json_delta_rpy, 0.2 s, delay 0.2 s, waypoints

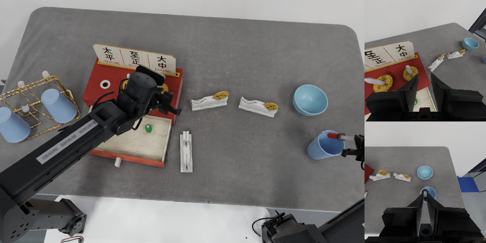R 236 -468 253, 72 1 -70, 0 -100 -1, 9. L 364 45 206, 66 -39 -64, -46 -89 8, 28. Camera -1 -8 876, 38 0 -92, 5 -100 2

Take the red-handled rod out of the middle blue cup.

{"right": {"position": {"x": 13.5, "y": 60.9, "z": -6.3}, "rotation": {"roll": 5.7, "pitch": 4.5, "yaw": 1.3}, "grip": 0.00}, "left": {"position": {"x": -18.1, "y": -31.6, "z": 15.0}, "rotation": {"roll": -3.5, "pitch": -1.6, "yaw": -19.2}, "grip": 0.34}}
